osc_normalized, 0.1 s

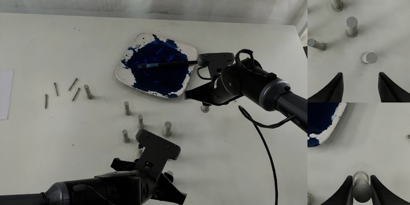R 366 -160 99, 31 6 -95, 11 -99 -3, 19. L 144 -13 125, 35 -25 -90, -46 -88 7, 39. Camera 4 0 716, 49 -1 -87, 2 -100 2

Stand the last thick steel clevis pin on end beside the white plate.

[-0.038, 0.064, 0.015, -0.002, 0.009, -0.050, 0.86, 0.036, 0.068, 0.039, -0.014, -0.010, -0.006, 0.20]
